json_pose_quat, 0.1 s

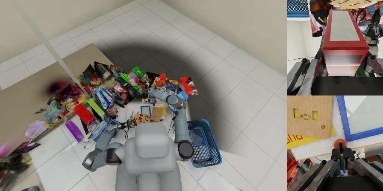R 575 -75 170, 0 0 -100, 17 99 0, 7. L 348 74 272, 27 -96 -9, 96 27 0, 50. Camera -85 35 1647, 47 -1 -88, -3 -100 -1
{"right": {"position": [0.575, -0.075, 0.170], "rotation": [0.000, -0.086, -0.996, -0.002], "gripper": 0.007}, "left": {"position": [0.348, 0.074, 0.272], "rotation": [0.539, 0.446, 0.586, -0.408], "gripper": 0.050}}

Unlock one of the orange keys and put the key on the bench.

{"right": {"position": [0.576, -0.077, 0.168], "rotation": [-0.001, -0.085, -0.996, -0.001], "gripper": 0.000}, "left": {"gripper": 0.009}}
